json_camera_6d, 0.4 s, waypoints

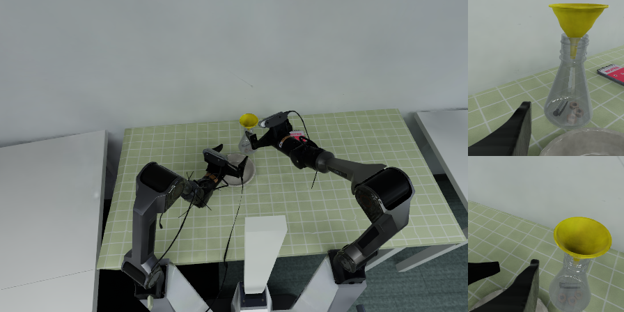R 95 -96 951, -46 -42 78, 86 -43 28, 100. L -4 -9 1010, 51 -63 58, 86 42 -30, 100. Camera 930, -3 -56 -82
{"right": {"position": [0.095, -0.096, 0.951], "rotation": [-0.219, -0.803, -0.555, 0.859, -0.428, 0.281], "gripper": 0.100}, "left": {"position": [-0.004, -0.009, 1.010], "rotation": [0.049, -0.653, -0.756, 0.858, 0.415, -0.302], "gripper": 0.100}}

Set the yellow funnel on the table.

{"right": {"position": [0.080, -0.108, 0.971], "rotation": [-0.217, -0.803, -0.555, 0.861, -0.426, 0.279], "gripper": 0.100}, "left": {"position": [-0.003, -0.009, 1.010], "rotation": [0.049, -0.652, -0.757, 0.857, 0.417, -0.303], "gripper": 0.100}}
